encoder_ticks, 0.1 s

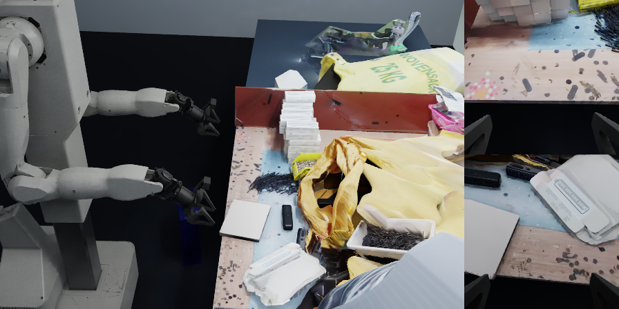R joints 6 -8 -1 98 0 -40 1, 598 -291 155, 79 -8 -61, 1 -99 14, 89. L joints -6 8 1 -98 0 40 1, 592 289 147, 79 6 -61, -2 -99 -12, 89. Torso joints -170. Base. Camera 692 -1616 1311, -1 83 -56, 100 2 0
2113,1952,2041,3165,2051,1589,2056,89,1974,2141,2057,932,2051,2499,2061,89,-170,0,0,2048

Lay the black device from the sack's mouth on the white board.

2113,1952,2041,3165,2051,1589,2056,89,1974,2141,2057,932,2051,2499,2061,89,-170,10,0,2053
